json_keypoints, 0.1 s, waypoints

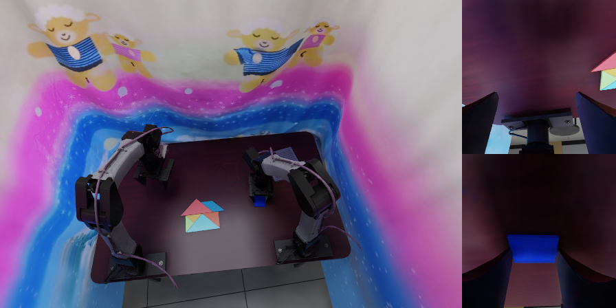R 215 -181 13, 0 0 -100, -13 -99 0, 47. L 283 236 113, -2 1 -100, -25 -97 0, 84. Camera -162 -41 1000, 53 -3 -85, -10 -100 -2
{"right": {"points": [215.5, -180.4, 132.6, 219.2, -147.3, 12.5, 210.7, -214.3, 12.7]}, "left": {"points": [285.5, 235.5, 233.4, 269.7, 185.6, 113.5, 295.5, 286.8, 113.5]}}

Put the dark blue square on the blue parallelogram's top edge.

{"right": {"points": [217.4, -180.7, 134.6, 221.1, -149.7, 14.5, 212.7, -212.3, 14.7]}, "left": {"points": [285.7, 235.4, 233.4, 269.3, 185.7, 113.5, 295.9, 286.7, 113.5]}}
